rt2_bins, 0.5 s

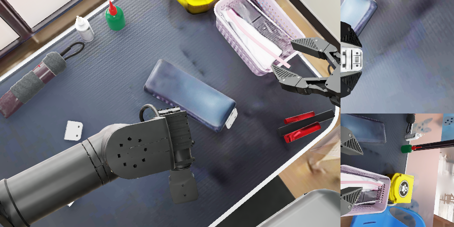R 297 -301 179, 78 21 -59, 28 -96 3, 61. L 320 -19 67, 25 -11 -96, 39 92 -1, 44. Camera 203 43 960, 16 -10 -98, -55 -83 0

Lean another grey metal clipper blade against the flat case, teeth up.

0 128 128 128 128 128 128 109 133 114 124 118 106 61 177
